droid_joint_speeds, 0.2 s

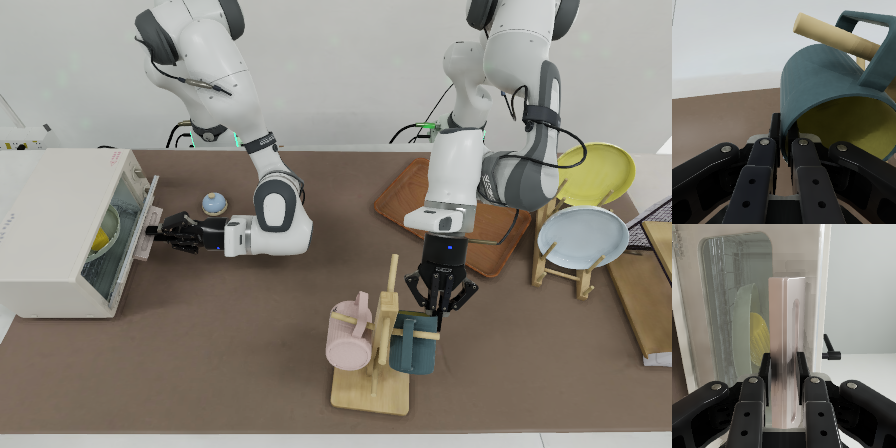R joints 20 33 9 -107 -72 66 55, 534 -429 148, 1 -100 4, 0 4 100, 22. L joints -23 24 -1 -99 44 169 -51, 769 145 195, 73 -10 -67, -14 -99 0, 8. Camera 1049 -55 881, -59 3 -81, 2 100 2

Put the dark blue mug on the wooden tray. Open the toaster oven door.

[0.08, 0.19, -0.04, 0.09, -0.07, -0.15, 0.04, 1.00, 0.00, 0.00, 0.00, 0.00, 0.00, 0.00, 0.00, 1.00]
